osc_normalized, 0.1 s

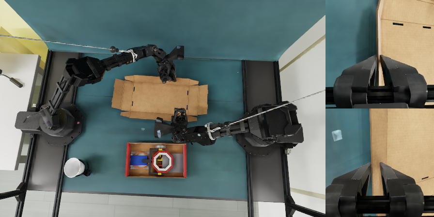R 40 -72 35, 44 22 -87, 89 -3 45, 11. L 250 -65 40, -33 -54 -77, -93 2 37, 3. Camera -151 -23 1026, 24 1 -97, 5 -100 0

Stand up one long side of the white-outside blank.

[0.013, 0.000, 0.004, 0.000, 0.000, 0.000, 0.32, -0.017, -0.002, -0.002, 0.001, -0.104, 0.000, 1.00]
